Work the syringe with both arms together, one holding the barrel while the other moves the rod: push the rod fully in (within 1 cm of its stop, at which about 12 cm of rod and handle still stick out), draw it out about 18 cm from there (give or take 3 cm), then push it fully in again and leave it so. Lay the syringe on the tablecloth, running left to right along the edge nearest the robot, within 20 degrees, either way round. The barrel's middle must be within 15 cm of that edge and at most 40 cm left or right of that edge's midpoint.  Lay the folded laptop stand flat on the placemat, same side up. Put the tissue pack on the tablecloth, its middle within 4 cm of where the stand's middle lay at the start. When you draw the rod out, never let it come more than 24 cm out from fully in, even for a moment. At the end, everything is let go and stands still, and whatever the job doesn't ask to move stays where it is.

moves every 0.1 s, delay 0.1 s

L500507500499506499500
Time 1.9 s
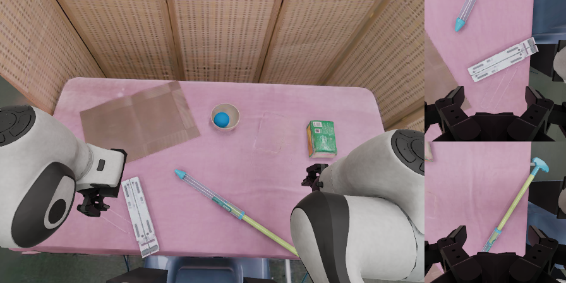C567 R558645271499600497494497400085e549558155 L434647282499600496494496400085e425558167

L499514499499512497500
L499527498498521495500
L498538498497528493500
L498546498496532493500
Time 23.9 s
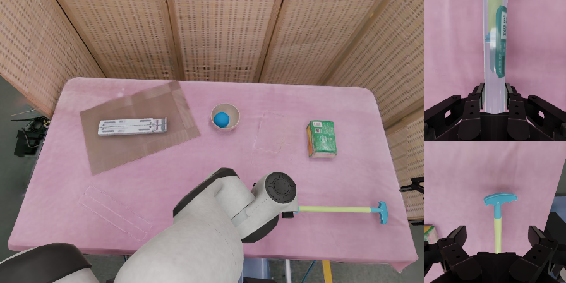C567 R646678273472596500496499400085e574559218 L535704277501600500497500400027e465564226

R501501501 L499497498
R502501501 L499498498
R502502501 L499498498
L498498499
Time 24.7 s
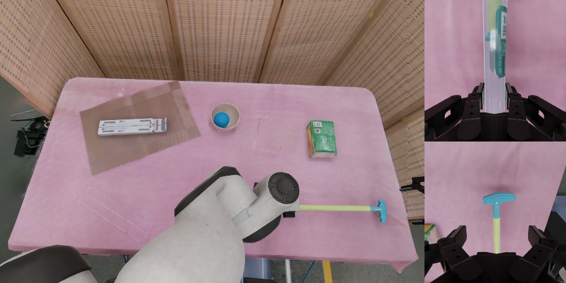C567 R646678273470595501497500400085e575559220 L536703277500600500498500400027e465563225

L498500498
L498501498
L499501499
hold
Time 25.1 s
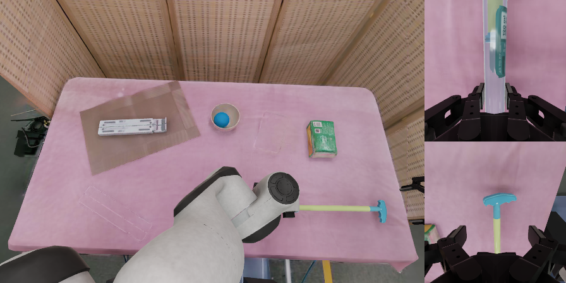C567 R646678273470595501497500400085e575559220 L535703277500600500498500400027e465563225

hold
hold
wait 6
R493513500500500500465
R487527500500500500465
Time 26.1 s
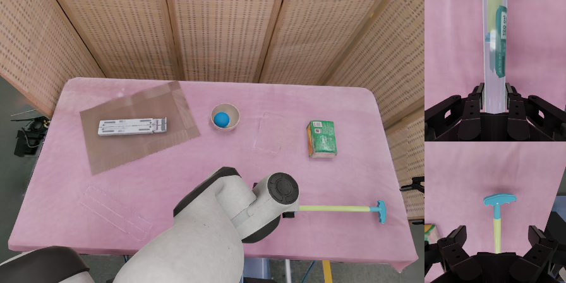C567 R646678274470595501497500400083e575559220 L535703277499600500498500400027e465563225

R485534500500500499468
R485544499500500498478
R485550498500500498487
R487547498
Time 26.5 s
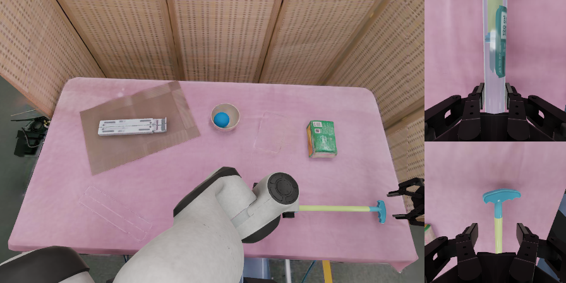C567 R641686274469595501497500400052e575560222 L535703277499600500498500400027e465563225

R490544498
R492540498
R495536498
R496533498
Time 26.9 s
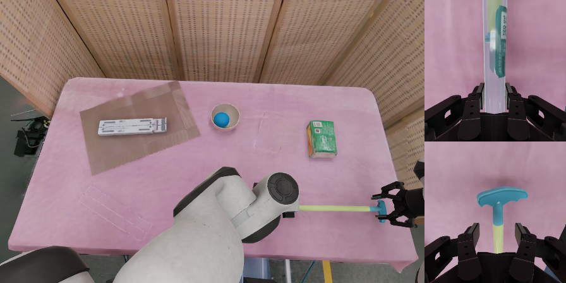C567 R636697274469595501497500400050e576563226 L535703277500600500498500400027e465563225

R499526498
R501520497
R503513498
R504509498
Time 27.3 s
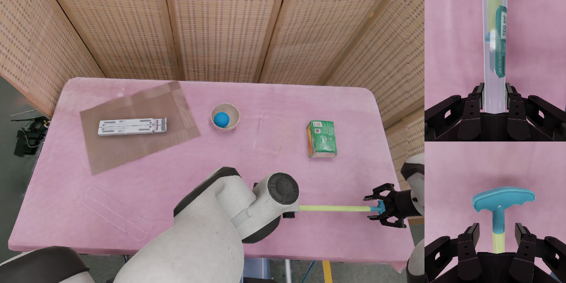C567 R634703275469595501497500400050e576565230 L535703277500600500498500400027e465563225

R504507498500499498460
R504507498500499498460
R504507498500499498460
R503506498500500498463
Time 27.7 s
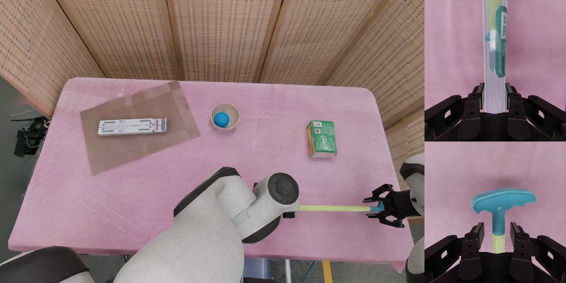C567 R635704275469595501497500400033e576565230 L535703277500600500498500400027e465563225

R502505498500500499472
R501503499500500499481
R501501500500500500483
R501500500500500500483
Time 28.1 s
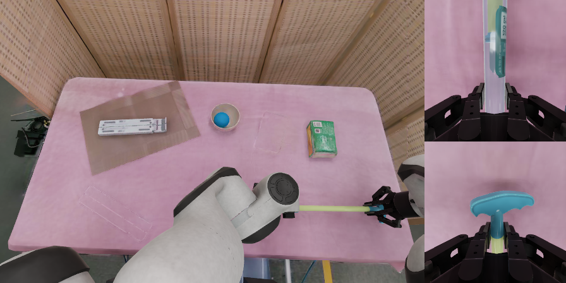C567 R635705274470595500497500400017e577566230 L535703277500600500497500400027e465563225

R488500500500500500483
R475500500
R460499500
R447496499
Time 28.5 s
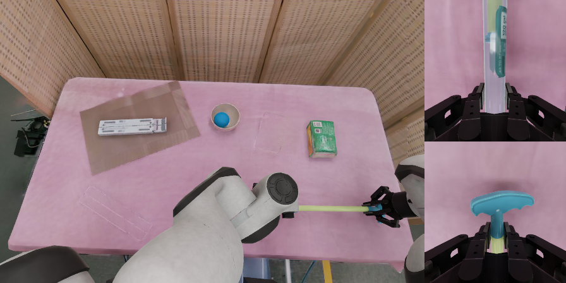C567 R634707274471596500498500400017e576565230 L535704276499600500498500400027e465563225

R440493499 L504498501
R435491498 L505497501
R434490498 L505497500
R435490497 L505497500
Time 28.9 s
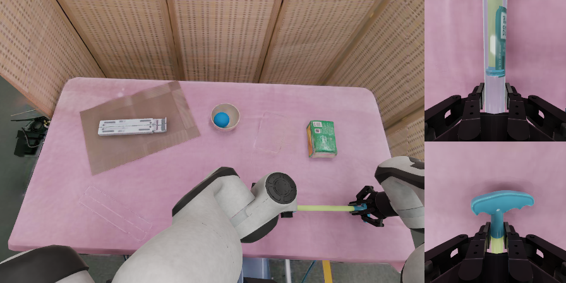C567 R622708275471596500499500400017e572562228 L534704277499600500498500400027e465563225

R435490497 L505498500
R435490497 L504498500
R437491497 L503499499
R450491497 L502499499
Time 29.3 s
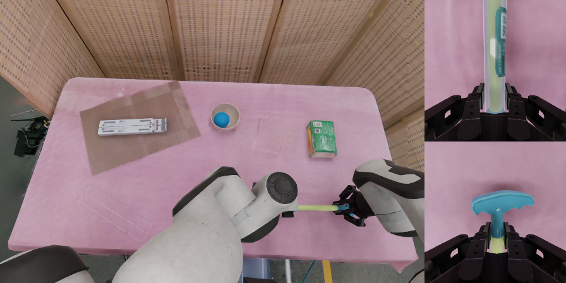C567 R607707275472596500499500400017e568559223 L535703277500600500498500400027e465563225

R455492497
R459492497
R461493498
R463494499
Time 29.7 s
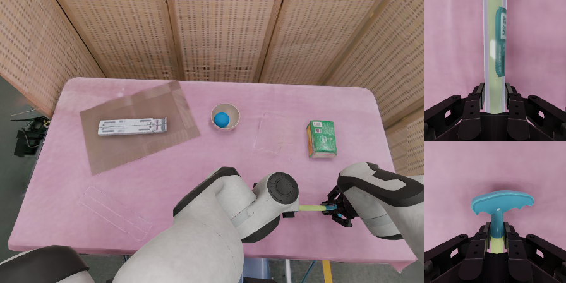C567 R597707275471596500499500400017e565557219 L535703277500600500498500400027e465563225

R466494499
R470494499
R473494499
R474494499
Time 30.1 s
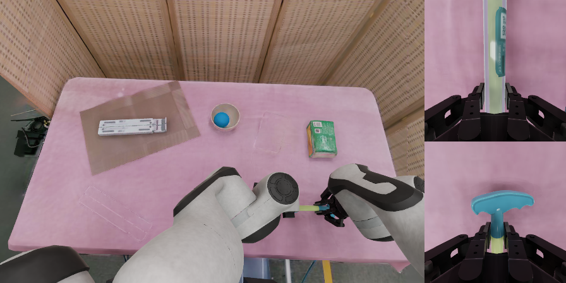C567 R592706275471596501499500400017e563556217 L535703277500600500497500400027e465563225

R475494500
R475494500
R476494500
R479495500
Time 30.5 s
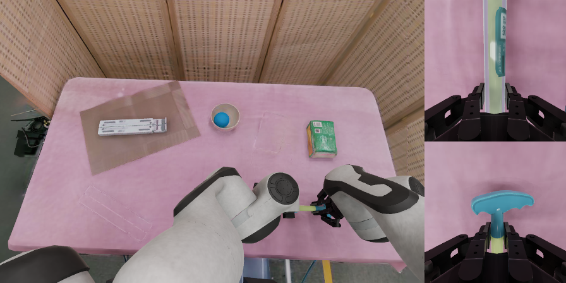C567 R589706275471596501499500400017e563555216 L535703277500600500497500400027e465563225

R482495500
R483495500
R483495500
R483495500
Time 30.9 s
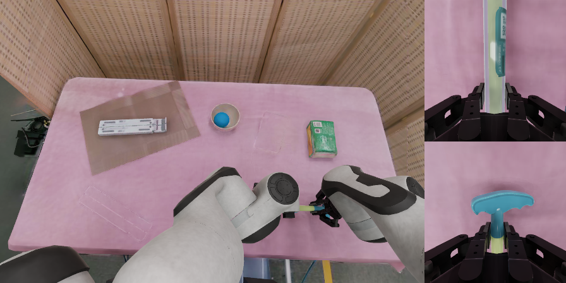C567 R588706275472596501499500400017e562555216 L535703277500600500497500400027e465563225

R484495500
R484495499
R485495499
R485495499
R498495499
R511495499
R525495499
R540495499
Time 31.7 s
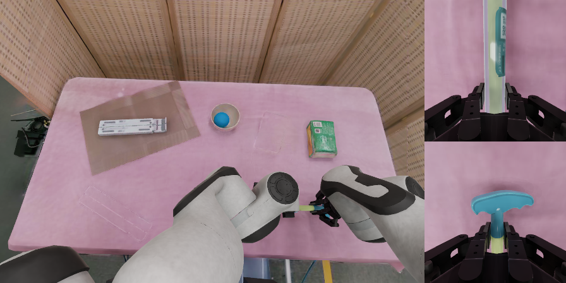C567 R588706275472596501498500400017e562555216 L535703277500600501497501400027e465563225

R551496501 L497502499
R559497502 L493503499
R563499503 L491504499
R564500503 L490505499
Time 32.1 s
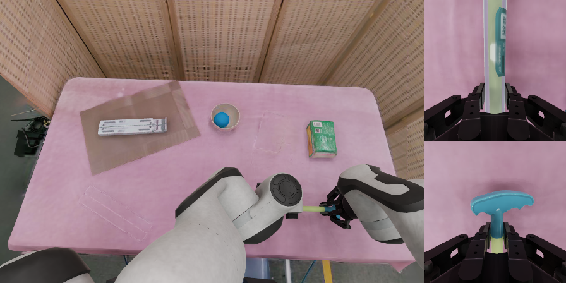C567 R598705274470595503496502400017e565556217 L538702277502600502496502400027e465563225

R565500503 L490505499
R566499503 L490505499
R565499502 L493504499
R566499501 L496502499
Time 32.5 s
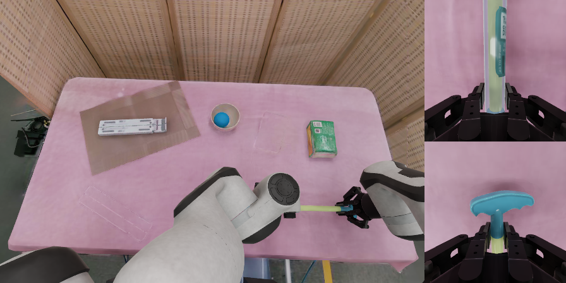C567 R612706274470595503496502400017e569559222 L536703277501600501497501400027e465563225

R566499501 L499501499
R556499500497498499490
R550499500497498499490
R545499500497499500490
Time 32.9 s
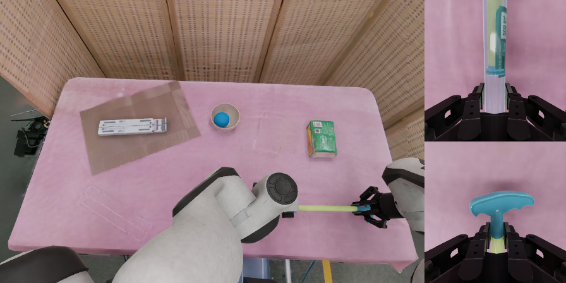C567 R625706274470595503496502400017e574562226 L535703277500600501497501400027e465563225

R535498499
R528498499 L502499500
R508497498 L502499500
R491496498 L502499500
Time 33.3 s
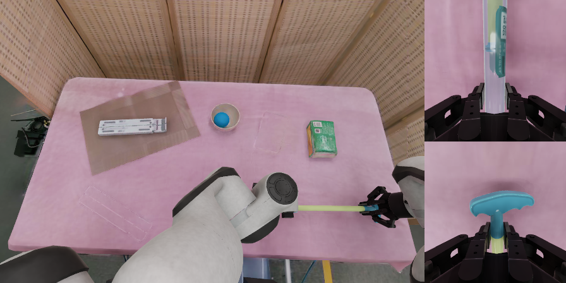C567 R632706274470595503497502400017e577564229 L534703277499600500498500400027e465563225

R476496498 L503499500
R462495498 L504499501
R452494498 L506498501
R445492497 L507497501
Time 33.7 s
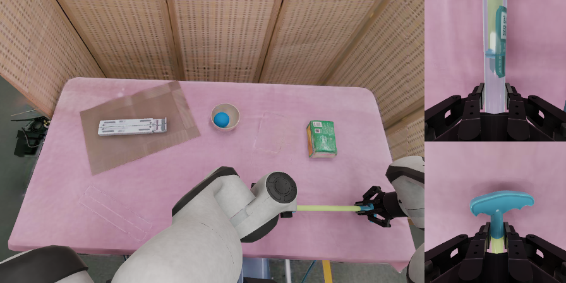C567 R627707275470595501498501400017e575564228 L533704276498600499498499400027e464563225

R443491496 L508497501
R443491495 L508497501501502498490
R444491495 L508497501501502498490
R444491495 L508498501501502498490
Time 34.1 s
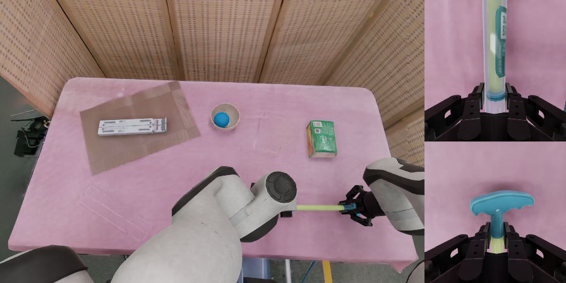C567 R613707276470595501498500400017e570560224 L533704277498600499499499400027e464563225

R445491496 L507498501
R459492496 L505499500
R463493497 L503500500
R467493497
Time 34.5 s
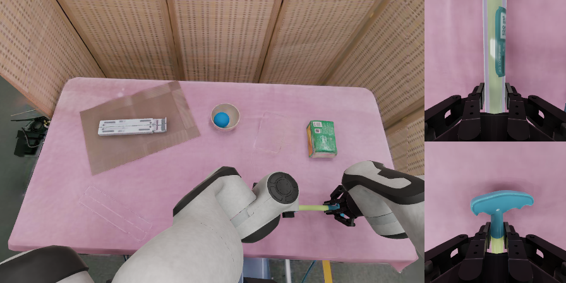C567 R600707275470596501498500400017e566557220 L535703277500600500498500400027e464563225

R469494498
R470494499
R473495500
R476495500
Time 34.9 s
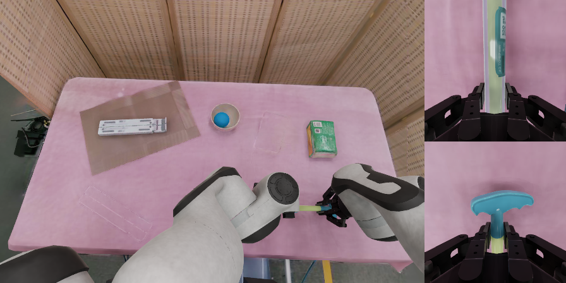C567 R593706275471596500498500400017e564556217 L535703277500600500497500400027e465563225

R479495500
R480496500
R481496501
R481496501
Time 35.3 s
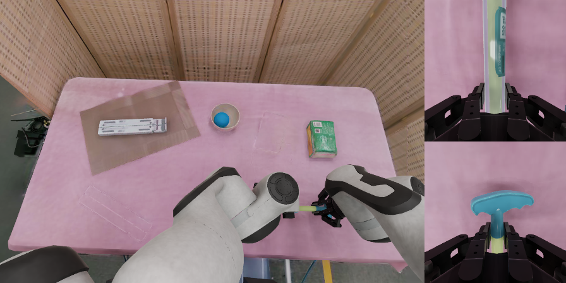C567 R589706275471596500498500400017e563555216 L535703276500600500497500400027e465563225

R483496501
R486496501
R486495501
R486495501
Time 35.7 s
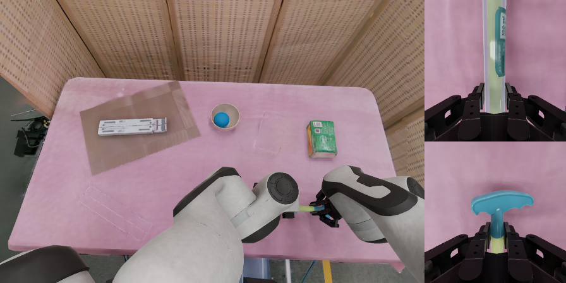C567 R588706275471596501497500400017e563555215 L535703277500600500496500400027e465563225

R486495502
R486495502
R486495502
R486495502
R486495502
R492499489 L500505488
R497502477 L500510476
R497502478 L500510476
R497503474 L500512471
R496503476 L499512472
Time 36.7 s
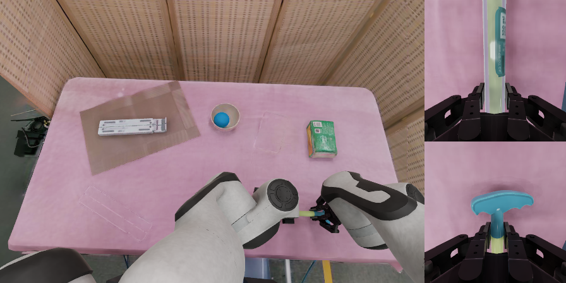C567 R588708270472596500496499400017e563555215 L535705272500600500495500400027e465563225

R495502477 L498513473
R494500484 L497510479500497500490
R494500489502498502490 L497511484500497500490
R494501493502498502490 L496512488500497500490
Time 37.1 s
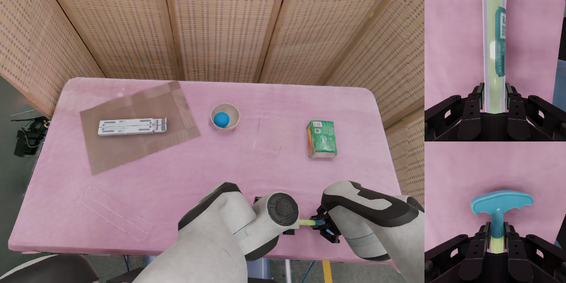C567 R588711263472596499496498400017e563555214 L536708266501600500495500400027e466563223

R494501495502498502490 L497513490500497501490
R494501496502498502490 L497512491500497501490
R494502498501498502490 L497514492500496501490
R494503500501498503490 L497515494500496501490
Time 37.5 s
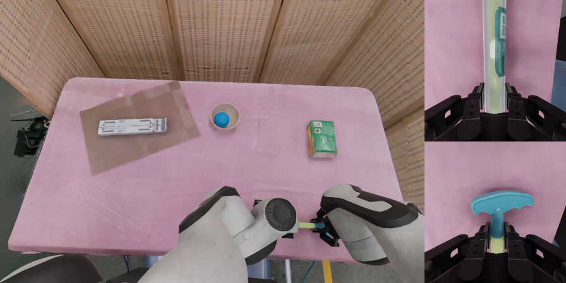C567 R588712261473596501495499400017e564555214 L536710264501600500494501400027e467564223

R493504501501498503490 L496517494500496502490
R493505501500498503490 L496517495499496502490
R493505501500497502490 L496514495499496502490
R494504501499497502490 L497511495499496502490
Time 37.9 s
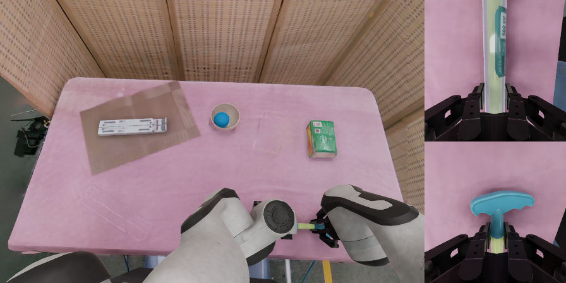C567 R588713261472596502495500400017e564555215 L536712264502600501494501400028e468565224

R494503502499497502490 L497509496499496502490
R494503502499498502490 L497507496499497502490
R494503502499498502490 L497506496499497502490
R494503502499498502490 L497506496499497502490
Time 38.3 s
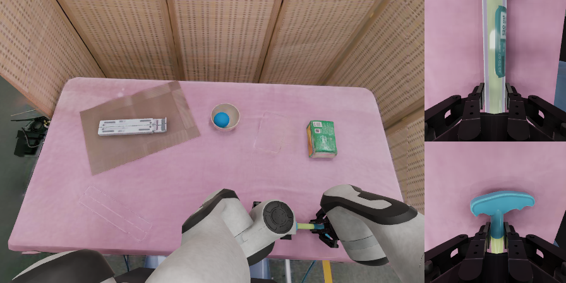C567 R588713261472596502496500400017e564555215 L535713263502600501495501400028e469565224

R495502502499498502490 L498506497499497502490
R495502502 L498504498
R495502502 L498504498
R495502502 L498504498
R497500501500498502533 L499501499500498501533
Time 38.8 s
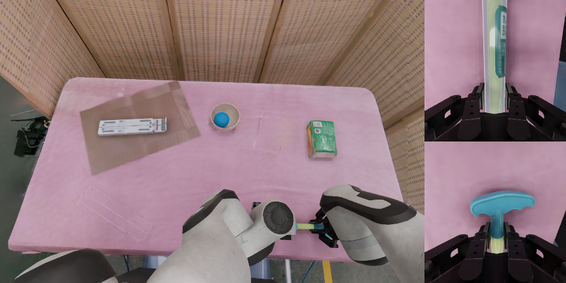C567 R588713261472596501496500400017e564555215 L535714263501600500495501400028e469565224

R500499500500498502533 L500498500500498501533
R500499500500498502532 L500498500500498501533
R502499500500500502523 L498499502500497501525
R502483501500500501515 L495484503500497502516
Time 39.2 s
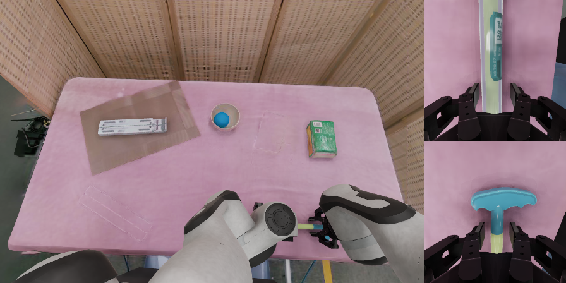C567 R587713260471596501498500400039e563555215 L537713262502600500495501400049e469565224

R502468501500500501506 L492469504500497502507
R507447513500501502505 L497449515499497499495
R512429524501503503505 L501433526499497496495
R524436543502504504500 L511441546499498490500
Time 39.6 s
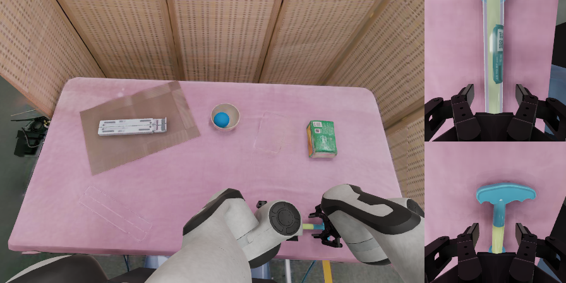C567 R587708262470595498500498400053e563554211 L540707263504600501495501400057e467564223

R536450556502504505500 L518457562498499485500
R545470563500503506500 L522477571498500483500
R551487567497503506500 L527492576498500482500
R554499571496502506500 L533501579499501481500
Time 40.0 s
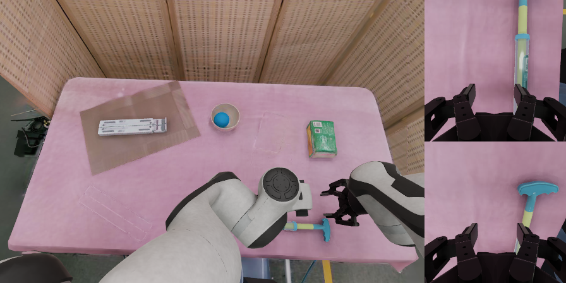C567 R593691279465594504498504400055e563553206 L549692279521598500497501400056e461562225

R556506573495501506500 L539506579499501480500
R557508575496500506500 L543507580499501479500
R558507576496500507500 L545505582499501479500
R558504577497500507500 L546503584499501478500
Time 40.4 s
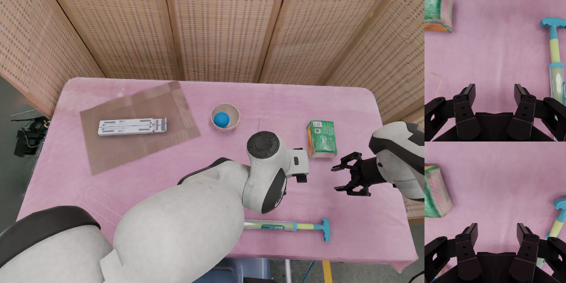C567 R605690300459591504496502400055e568561225 L560691300541591499497501400056e464569238

R558502577498500507500 L546501585499501477500
R559501577498500507500 L547501585499501477500
R559500577498501507500 L547500584499501477500
R554501567497501505500 L542500574498502479500
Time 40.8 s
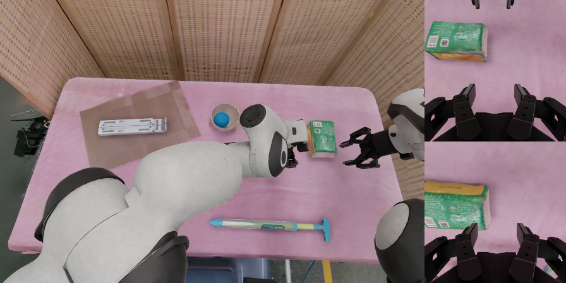C567 R618690322452588504497503400055e577575242 L574690323560580499497501400056e466582254

R549501557496502504500 L537500564498502481500
R540502541496502502500 L528500548499502486500
R533500529496502501500 L521499536499502489500
R526499516496502500500 L513498522499503493500
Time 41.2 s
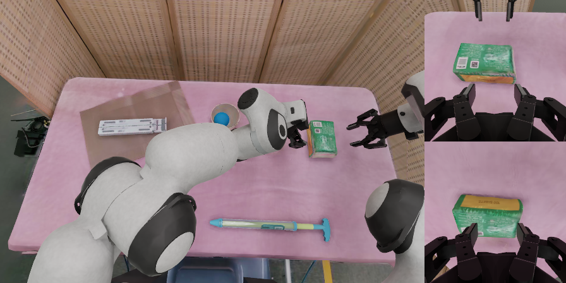C567 R628690338448585504497503400055e587591252 L584691339571570499498501400056e467597264

R521497508497503499500 L508496513499503495500
R518495502497503499500 L503496508499503497500
R515494499497503499500 L500496505500503498500
R514493497497503499500 L498496503500503498500
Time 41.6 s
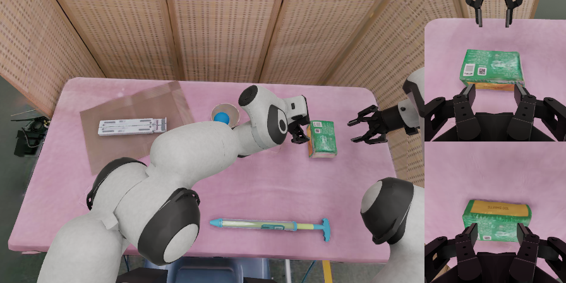C567 R630691342447585503498503400055e590598254 L587691343574567499498500400056e468603266

R514493496497503499500 L498497503500503499500
R513495496497503499500 L497498502
R510498496498502499500 L497499502
R506501496 L498500501
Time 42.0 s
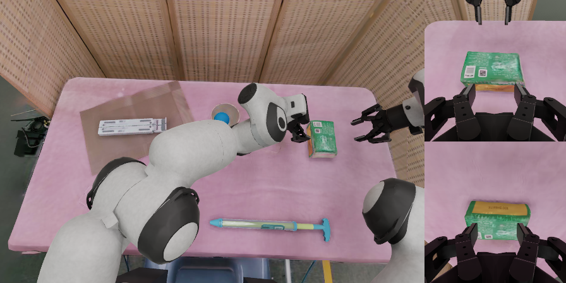C567 R632689342447584504495501400055e591598253 L587690343575566497496501400056e468603267

R502502497
R500502498
hold
hold
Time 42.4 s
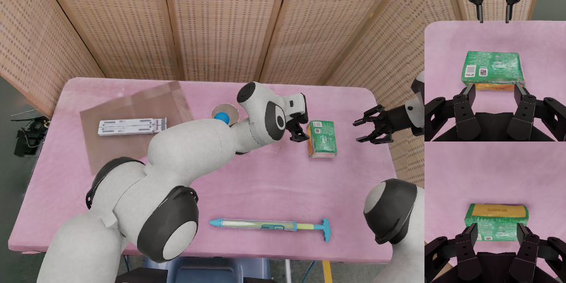C567 R634690341447585504494501400055e592599253 L586690343575566496495500400056e468603267

hold
hold
hold
hold
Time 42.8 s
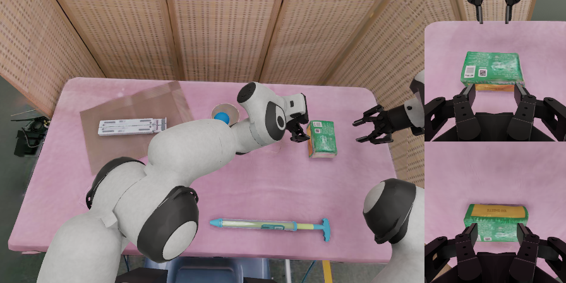C567 R633690341447585503495500400055e592599253 L586690343575566496495500400056e468603267

hold
hold
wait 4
R495513499500501500500 L503515502500501500500
R492528499499503499500 L506529504500503500500
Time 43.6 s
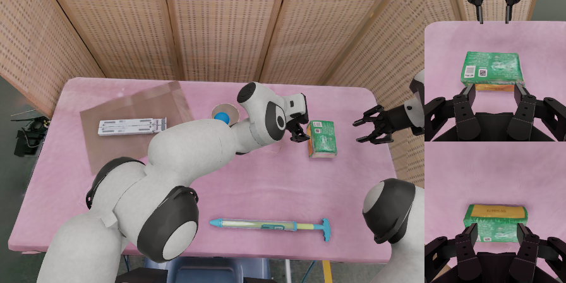C567 R634690341448585503495500400055e592599254 L586690343575566496495500400056e468604267

R490538499499504499500 L509539506500504500500
R488546499500504499500 L512547507500504500500
R487549500500504500500 L515550507500504500500
R490536501501504501500 L513536506
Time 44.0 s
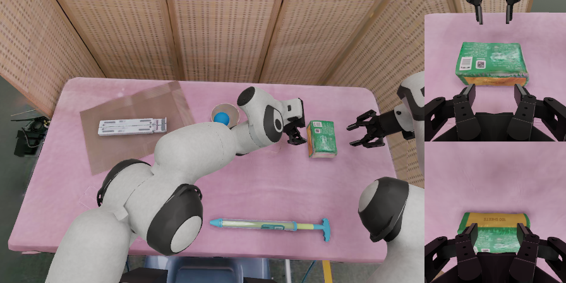C567 R631699340449586502493498400055e590600255 L587700344575566494492499400056e470612269

R491532503502503501500 L513531506
R493529505503503501500 L512527505
R487522506504502502500 L516519504
R482517507504502502500 L520514503
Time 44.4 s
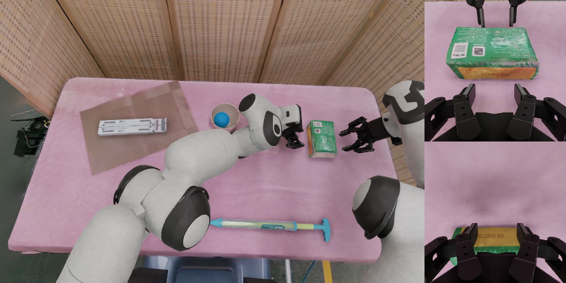C567 R630708339450587500492496400055e590603256 L590710344575566492491499400056e472621269

R476511507504502502500 L524507502
R474506507504501502500 L527502501
R472502506504502502500 L527500501
R472499504504502502500 L527500501
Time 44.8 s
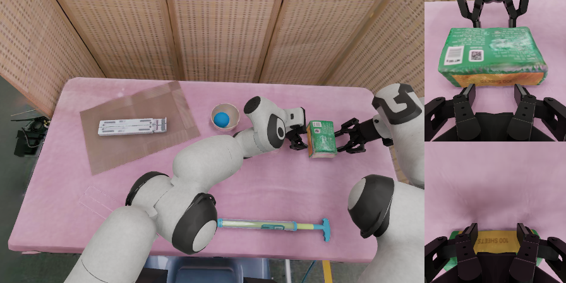C567 R625713340450587501492496400055e588603258 L595713344575566492489500401056e476630267

R476496503504502503500 L521500500
R475496501503502504500 L519499497
R473490500502501505500 L517492495
R471483500502500506500 L515485494
